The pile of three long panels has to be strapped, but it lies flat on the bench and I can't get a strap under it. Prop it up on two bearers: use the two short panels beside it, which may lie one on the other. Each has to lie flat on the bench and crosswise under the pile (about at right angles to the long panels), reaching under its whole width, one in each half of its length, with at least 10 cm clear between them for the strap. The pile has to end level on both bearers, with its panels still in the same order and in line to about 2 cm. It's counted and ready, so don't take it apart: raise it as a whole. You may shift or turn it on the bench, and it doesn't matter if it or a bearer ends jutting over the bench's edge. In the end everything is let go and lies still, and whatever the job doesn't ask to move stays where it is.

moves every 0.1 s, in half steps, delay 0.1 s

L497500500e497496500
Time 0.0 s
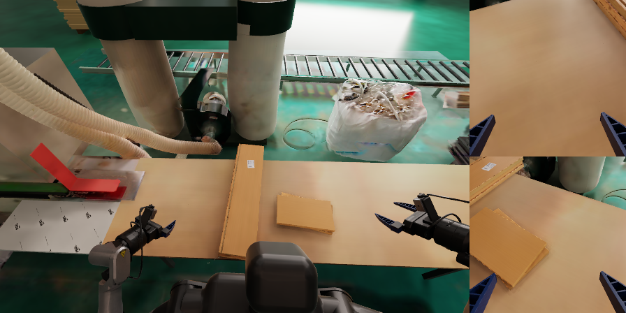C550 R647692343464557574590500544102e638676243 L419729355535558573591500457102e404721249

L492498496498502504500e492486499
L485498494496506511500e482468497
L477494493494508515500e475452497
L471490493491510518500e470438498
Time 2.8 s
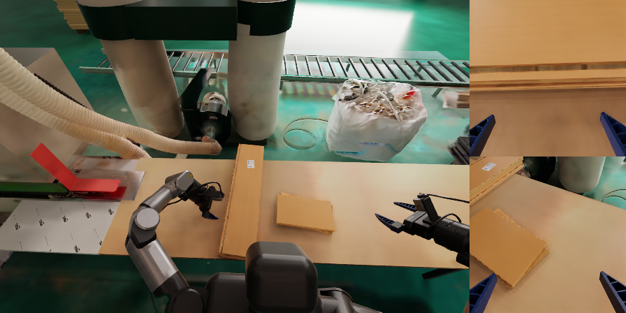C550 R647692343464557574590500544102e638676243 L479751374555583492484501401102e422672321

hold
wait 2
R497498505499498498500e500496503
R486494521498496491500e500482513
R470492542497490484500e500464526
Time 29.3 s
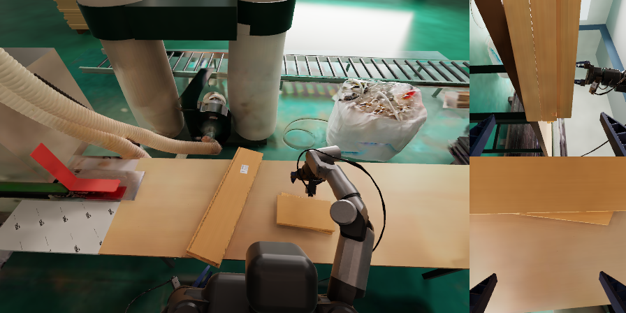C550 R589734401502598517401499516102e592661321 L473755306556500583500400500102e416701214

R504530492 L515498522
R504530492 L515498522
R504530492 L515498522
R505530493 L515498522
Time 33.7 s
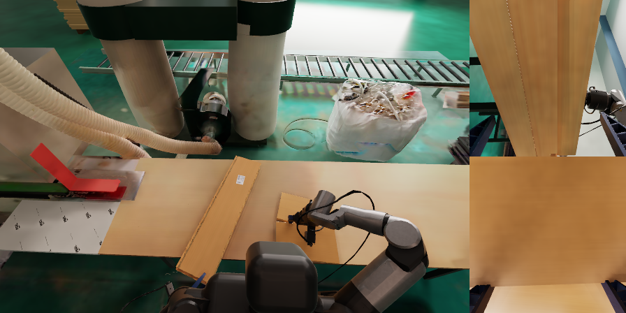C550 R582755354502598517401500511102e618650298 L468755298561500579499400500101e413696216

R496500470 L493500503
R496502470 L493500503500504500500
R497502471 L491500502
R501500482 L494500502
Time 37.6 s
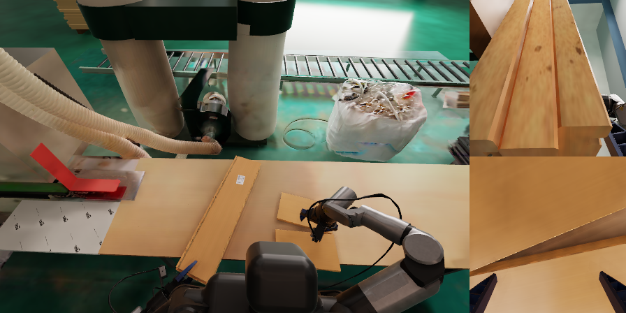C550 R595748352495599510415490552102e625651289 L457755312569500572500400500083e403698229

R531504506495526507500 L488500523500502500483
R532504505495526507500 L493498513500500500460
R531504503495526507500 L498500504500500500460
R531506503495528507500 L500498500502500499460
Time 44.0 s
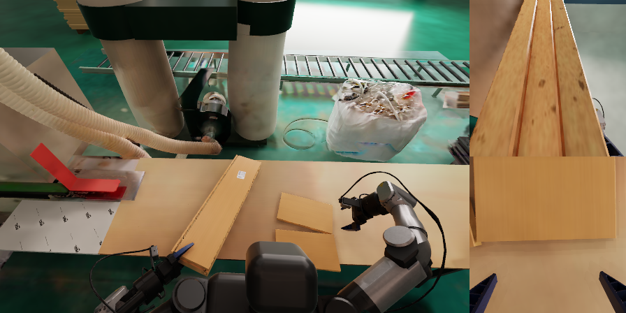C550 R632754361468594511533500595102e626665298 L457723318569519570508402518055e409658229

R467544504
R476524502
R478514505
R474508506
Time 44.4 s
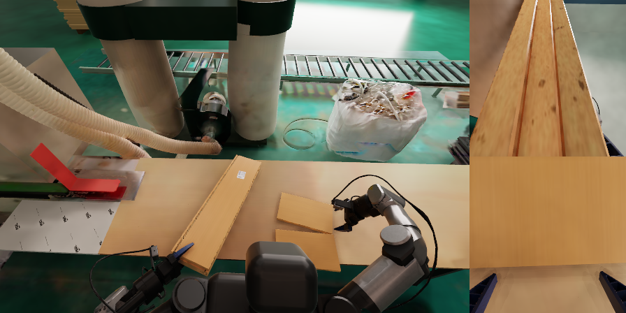C550 R626760362468594511533500595102e625666299 L457723318569519570508402518055e409658229

R472502507
R453498512503498503500
R433498518502500506500
R427496521502500506500
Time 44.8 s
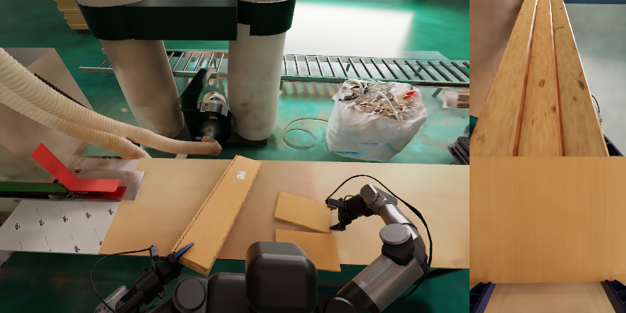C550 R618760364466593512534501594102e625665299 L457723318569519570508402518055e409658229

R452496513
R452496513503500503500
R439498521502502506500
R425498522503500507500
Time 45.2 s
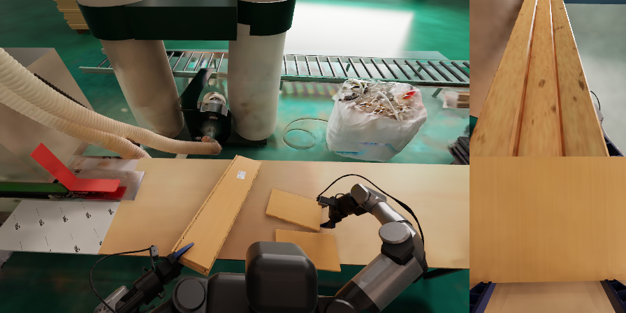C550 R606760368463592514535500594102e623663301 L457723318569519570508402518055e409658229

R450496515
R450496515501498504500
R438496522501500504500
R422496524502500506500
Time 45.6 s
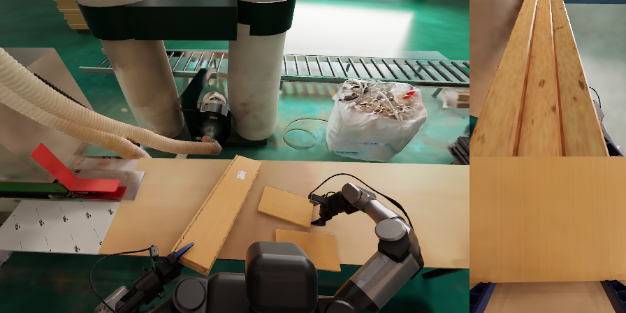C550 R597760371461591514536501593102e621663303 L457723318569519570508402518055e409658229

R450496515
R452496513504500505500
R438496522504502505500
R422496524502500506500
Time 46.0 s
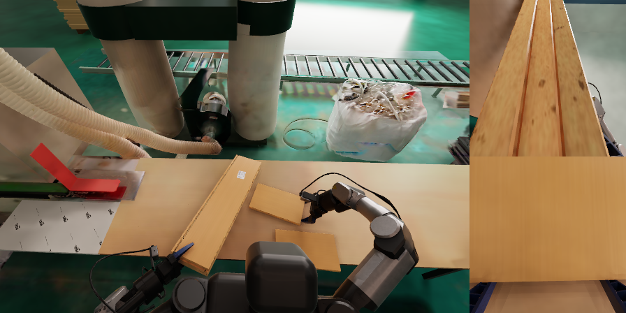C550 R584760375458589517538500592102e617662306 L457723318569519570508402518055e409658229

R449494516
R453496515501498504500
R441496522502500506500
R425496527503500507500
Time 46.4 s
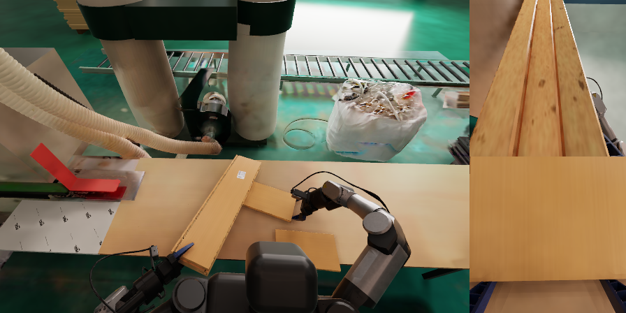C550 R574760379456588518538501592102e614663310 L457723318569519570508402518055e409658229

R454498516
R454498516503500503500
R442498524503502503500
R425496525502500506500
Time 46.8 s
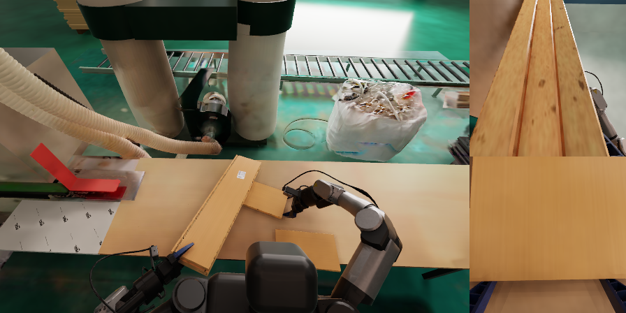C550 R562760383453586520540501592102e608664314 L457723318569519570508402518055e409658229

R453494518
R454496519503500503500
R443500525504502505500
R426498526503500507500
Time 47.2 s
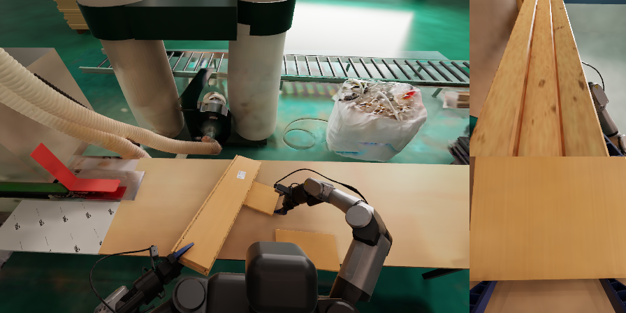C550 R551760388451584522540500591102e603665318 L457723318569519570508402518055e409658229

R454498516
R455496518
R446498523503500503500
R438496522502498506500
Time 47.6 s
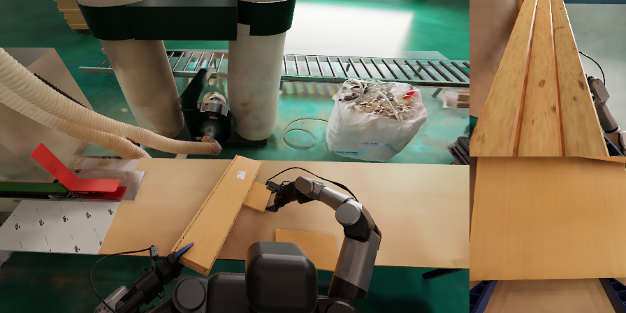C550 R542760391449583522540500591102e598667321 L457723318569519570508402518055e409658229

R451496519502500506500
R490466503
R520436489
R522450495
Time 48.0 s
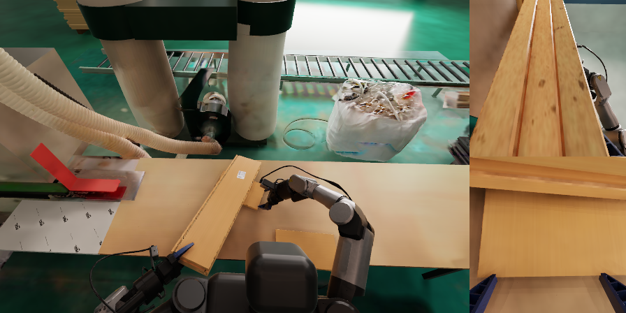C550 R538754392447582523541501591102e595667322 L457723318569519570508402518055e409658229

R509484498
R502500496
hold
hold
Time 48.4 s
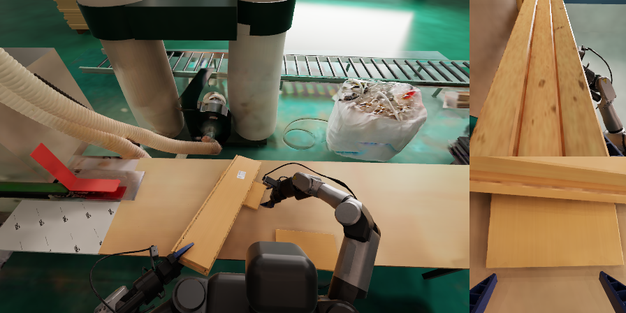C550 R540752392447582523540500591102e598663320 L457723318569519570508402518055e409658229

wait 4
R507500497e503498497
R531498491500498497500e518494491
R563496483501496494500e538492480
R593494472499494493500e555492469
R614494457498492491500e567490456
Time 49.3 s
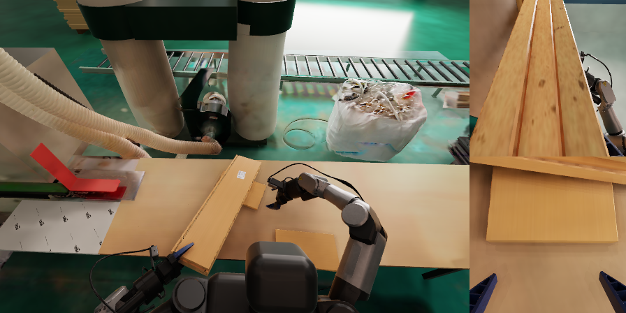C550 R555751387451585521536498593102e607662314 L457723318569519570508402518055e409658229

R630494441500492490500e577490443
R640494426500490490500e583490428
R643496410498488491500e582494416
R642496399495490491500e577496407
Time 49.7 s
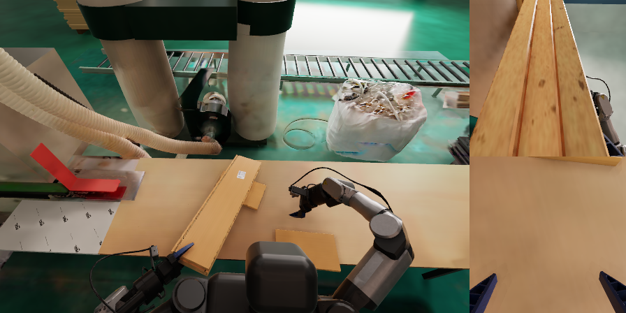C550 R585751370457589515527497596102e622660299 L457723318569519570508402518055e409658229

R635498386495490491500e569498398
R624498380498488491500e561502391
R611500377497490493500e549504389
R595500379495492494500e536506394
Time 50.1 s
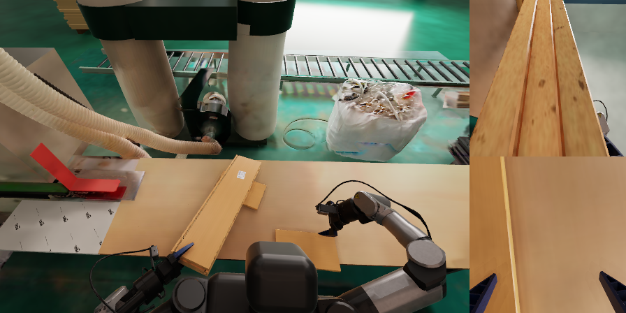C550 R611751344462592509518498598102e633660278 L457723318569519570508402518055e409658229

R581500386497492493500e526506402
R562500399498492494500e517506412
R548500416497494497500e509506428
R534502437497496497500e504506448
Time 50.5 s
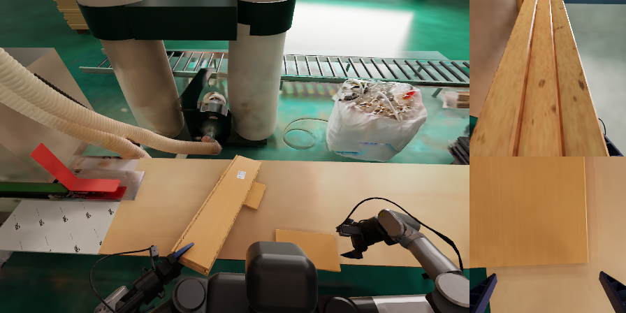C550 R623751326465594505512500599102e637661263 L457723318569519570508402518055e409658229

R516500466e502504470
R504498489e501502489
hold
hold
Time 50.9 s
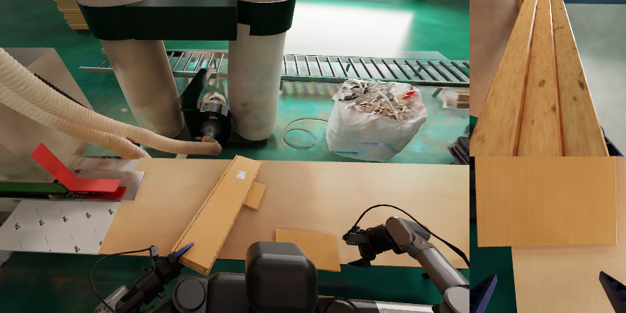C550 R625751321466594504511500599102e637662258 L457723318569519570508402518055e409658229

hold
hold
R494512502 L502504499
R488522502 L500506497
R486526501 L499508498
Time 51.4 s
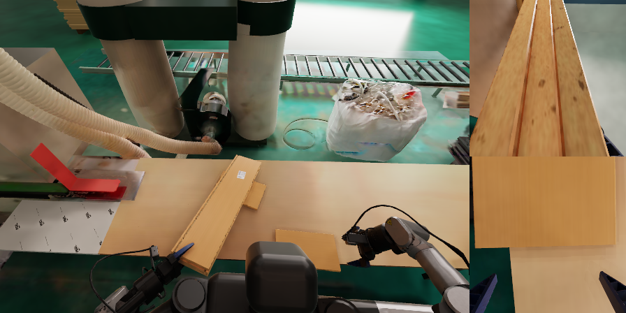C550 R624754322466594505511499599102e637662258 L457723318569519570508402518055e408658229

R486526501 L499508498
R484526503 L499508498
R484526503 L497510497
R480520501 L497512497
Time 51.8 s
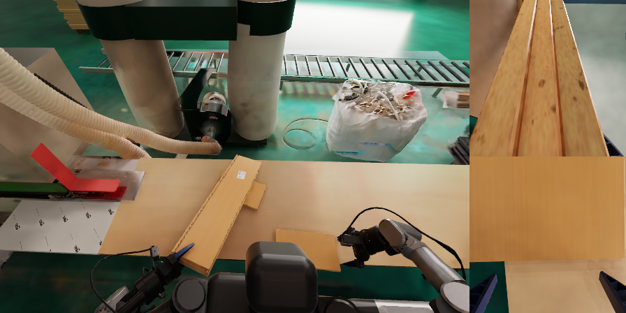C550 R621758322466594505511499599102e637662260 L458724318569518570508402518055e408659229

R476512502 L497512497
R473506504 L495512497500500500490
R471504505498496501500 L495512497
R469500507 L495512497
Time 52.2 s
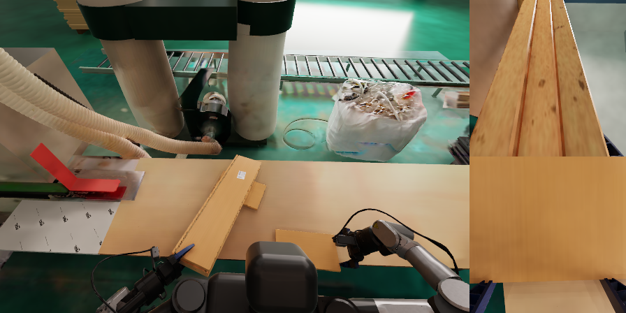C550 R617760322466594503511500599102e637662262 L458725318569517570508402517055e407660230

R466498509 L496512495500500500490
R466498509501496502500 L496512495
R466498509 L496512495
R466498509 L496512495500500500490
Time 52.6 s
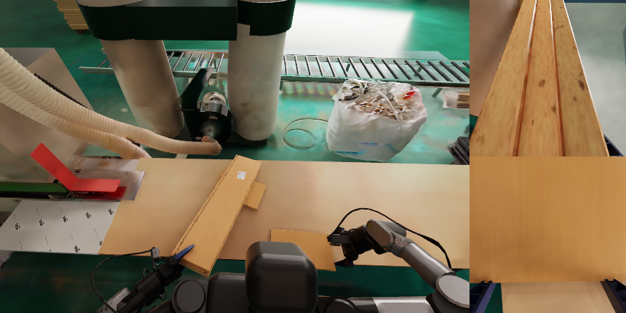C550 R611760323465594502510501600102e637662264 L457726318569517570507402516055e406662230

R468498511501496502500 L496512495
R468498511 L496512498
R469498509501496502500 L496512498
R468498508 L496512495500500500490
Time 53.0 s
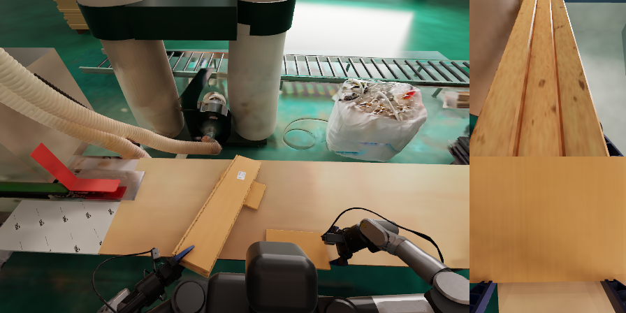C550 R605760325465594502508501600102e637661266 L457728317570516570507401516055e405663230

R468498508 L496512495
R467498506 L496512495
R467498506 L496512495500498500490
R465498505 L496512495
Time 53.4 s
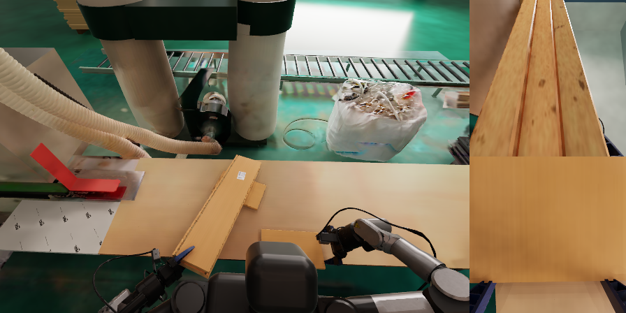C550 R598760325465594502507501600102e636661268 L457729317569515570506401515055e405665231

R465498505501496502500 L495512497
R467498506 L493512498500500500490
R467498506 L493512498
R465498505 L495510497
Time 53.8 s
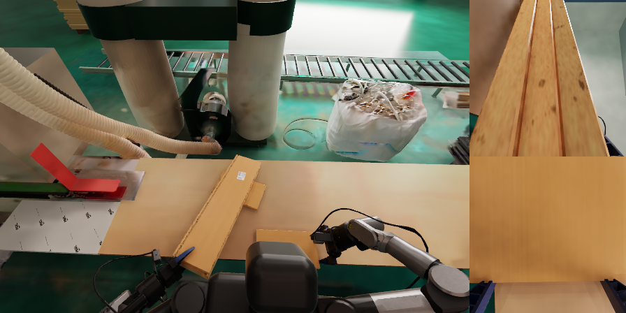C550 R592760326465594502506501600102e636661271 L457730317570514570506401514055e404666231

R468498505 L496510495
R468498505 L496512495500498500490
R468498505 L496512495
R467498504503498503500 L495512497
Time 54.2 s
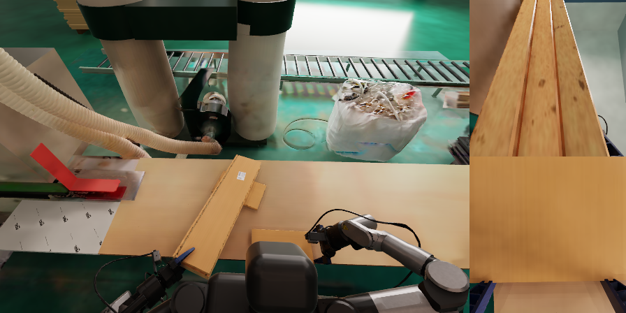C550 R587760326464593502506500600102e635661273 L457731317569513571506401513055e403668231

R466498502 L493512498
R466500502 L493512498500500500490
R467498504 L495512497
R468498502500500503500 L495510497
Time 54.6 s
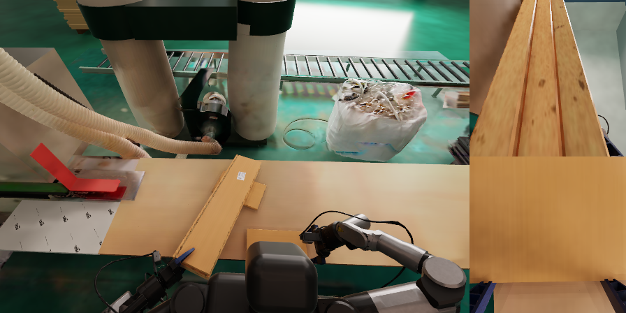C550 R581760327464593502506500600102e635660276 L457732317570513571505401512055e403669231

R467498504 L496510495
R466498502 L496512495500498500490
R466498502 L496512495
R466498502501500502500 L495512497
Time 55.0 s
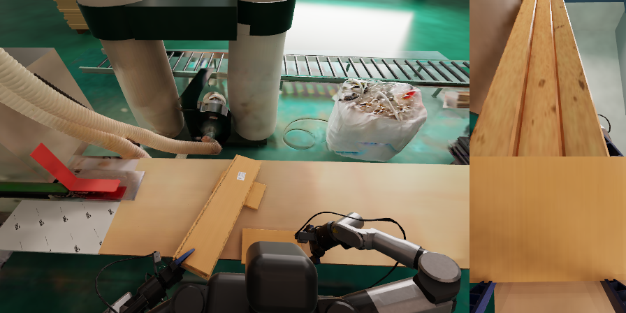C550 R575760327463593502507501600102e633660279 L457733316570512571505401512055e403670231

R466498502 L495512497
R466498502501502502500 L495512497500500500490
R466498502 L495512497
R466498499 L495512497
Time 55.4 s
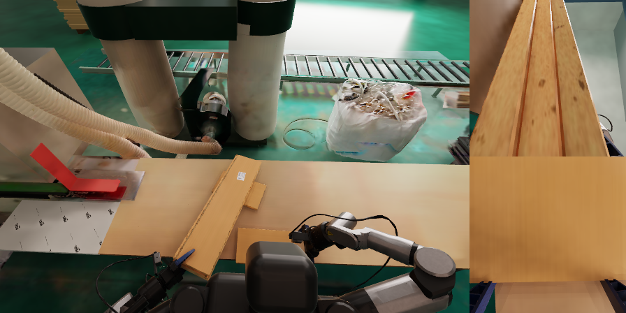C550 R570760327463593503509500600102e632659282 L457734316570511571505401511055e402672231

R466496499 L495512497
R464496500501502502500 L496512495500500500490
R468498502 L496512495
R469498499 L496510495
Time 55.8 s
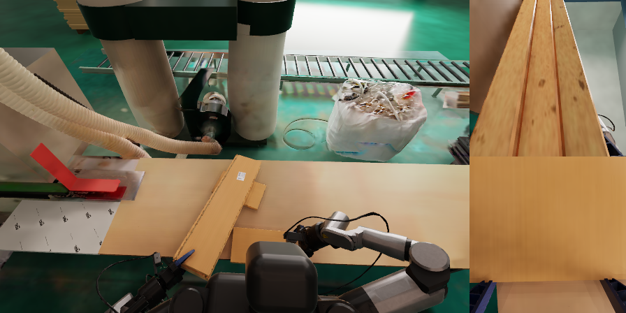C550 R564760327463593504511500599102e631659285 L457736316570510571504401510055e402673232

R467498501500502503500 L496510495
R464498500 L496512495500498500490
R466498499501502502500 L496512495
R465498498 L496512495
